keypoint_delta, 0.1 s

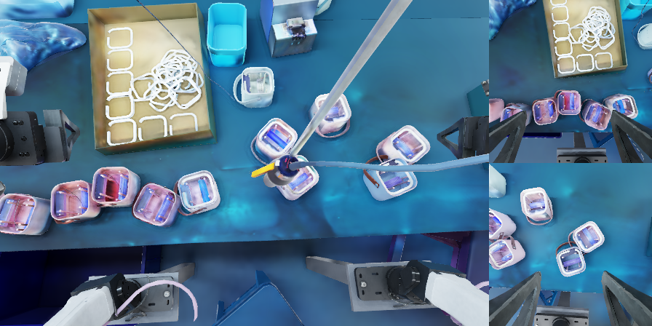R 393 419 178, -6 91 42, 100 2 9, 65. L -301 377 159, -3 88 48, 100 1 4, 90. Camera 691, 2 96 29, 100 -2 0

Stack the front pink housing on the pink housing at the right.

R491528490513503496484499503
